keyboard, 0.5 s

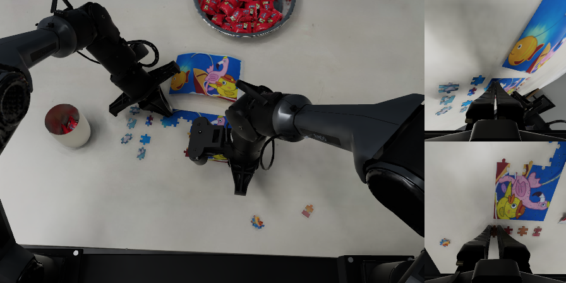R 61 690 221, 2 100 -1, 14 1 99, 13. L -92 688 333, 55 80 -23, 82 -46 34, 0. Camera 704, 0 93 36, 100 0 0

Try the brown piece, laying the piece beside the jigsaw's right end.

R> f1 z12
